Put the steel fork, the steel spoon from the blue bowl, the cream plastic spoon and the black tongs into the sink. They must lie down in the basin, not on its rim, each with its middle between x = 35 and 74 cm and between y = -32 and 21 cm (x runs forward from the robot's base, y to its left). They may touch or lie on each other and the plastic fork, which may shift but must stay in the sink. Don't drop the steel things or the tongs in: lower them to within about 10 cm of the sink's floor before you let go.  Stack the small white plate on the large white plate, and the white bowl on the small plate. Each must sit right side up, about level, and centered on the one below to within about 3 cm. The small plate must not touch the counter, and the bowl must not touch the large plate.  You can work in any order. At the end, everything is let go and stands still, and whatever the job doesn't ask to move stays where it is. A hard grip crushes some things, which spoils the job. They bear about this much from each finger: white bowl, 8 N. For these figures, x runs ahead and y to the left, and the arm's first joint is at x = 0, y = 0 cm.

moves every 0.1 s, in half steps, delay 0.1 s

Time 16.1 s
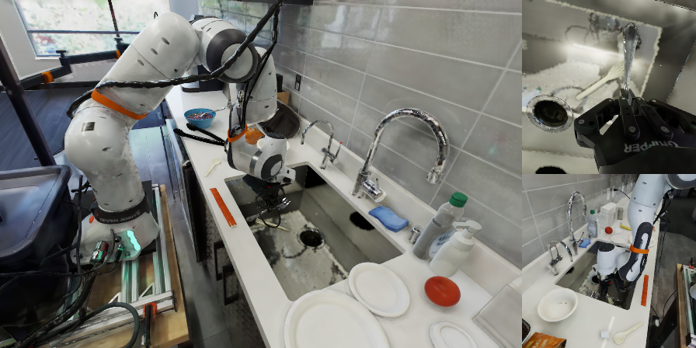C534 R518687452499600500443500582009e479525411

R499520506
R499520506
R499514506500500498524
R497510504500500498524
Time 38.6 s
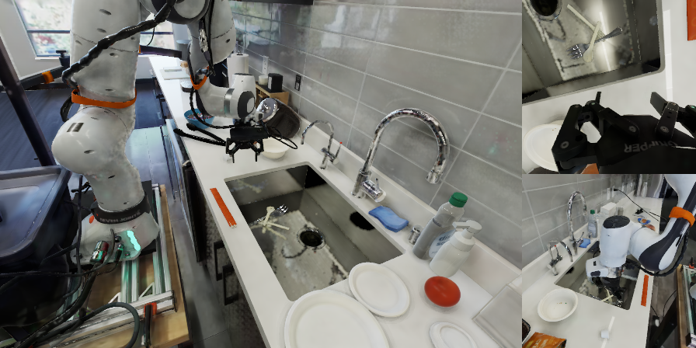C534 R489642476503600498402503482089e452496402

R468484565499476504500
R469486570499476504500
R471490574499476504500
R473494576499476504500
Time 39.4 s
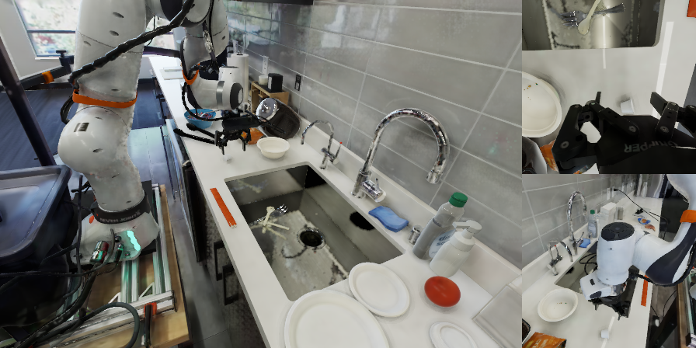C534 R477640491503600499408503460089e452498408

R474500582499474506500
R474500582501474506500
R474500582500476504500
R474502580499476504500
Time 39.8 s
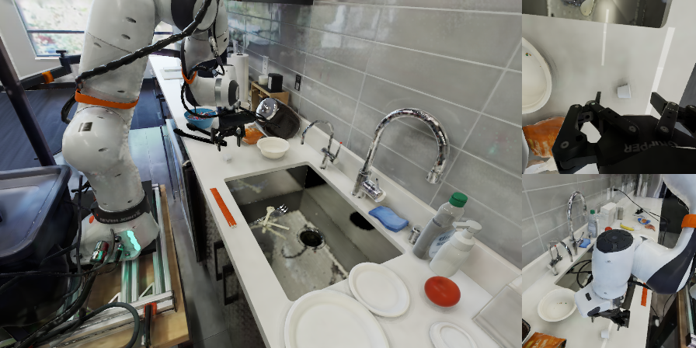C534 R471640500503600500414502450089e454500412

R474502580499476504500
R472502580499476506500
R474502582499476506500
R474502580499476506500
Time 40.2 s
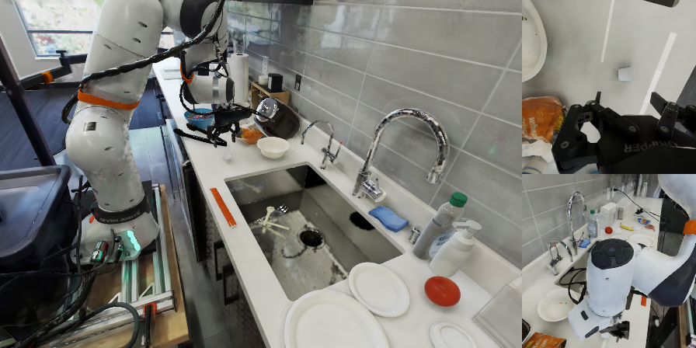C534 R466640509503600500420502440089e455504416

R474502582499476506500
R472502582499476506500
R472502580499476504500
R472504580499476504500
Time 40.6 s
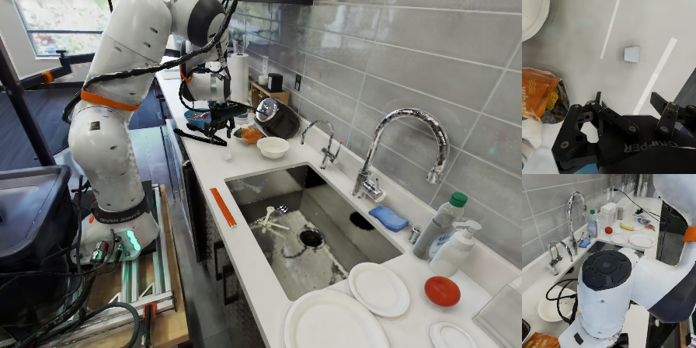C534 R460640517503600500428502431089e456507421

R472504580499476504500
R472504580499476506500
R474504580499478506500
R474504580499478506500
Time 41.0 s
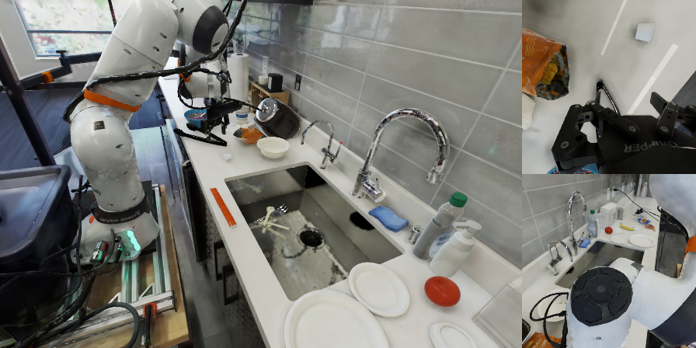C534 R454641526503600501437502423089e457511426

R475506576499478506500
R478506569497480506500
R483506561497484504500
R494506547497490504500
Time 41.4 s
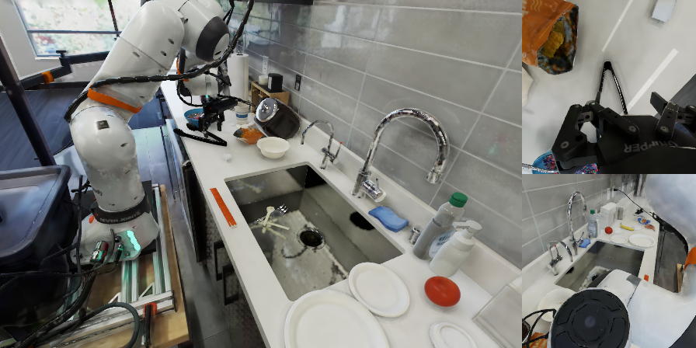C534 R449641534502600501445502417089e456515431

R497506543499492504500
R499504536499492504500
R500504534499492504500
R498504534497492504500
